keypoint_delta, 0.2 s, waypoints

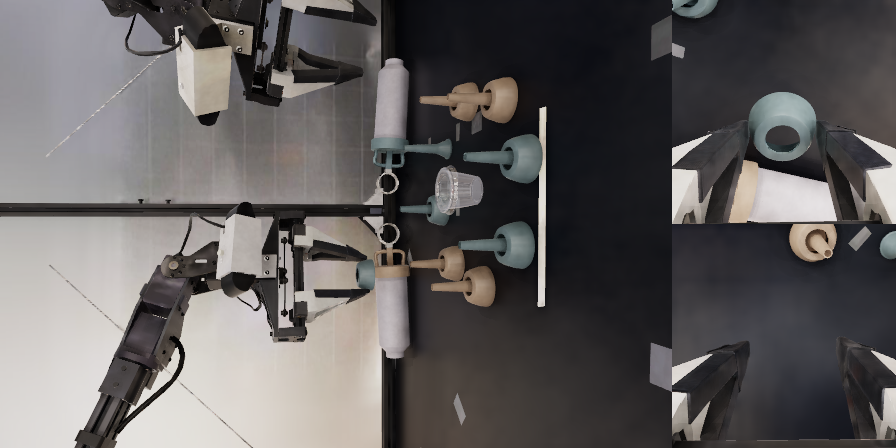R -441 81 165, -6 99 -12, -75 -13 -65, 48. L -542 102 -71, 1 100 -1, 40 -1 -92, 36. Camera 198, -99 14 -2, 14 99 0

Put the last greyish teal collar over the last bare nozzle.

R505482531495501485485490485 L513489534493500512501499492
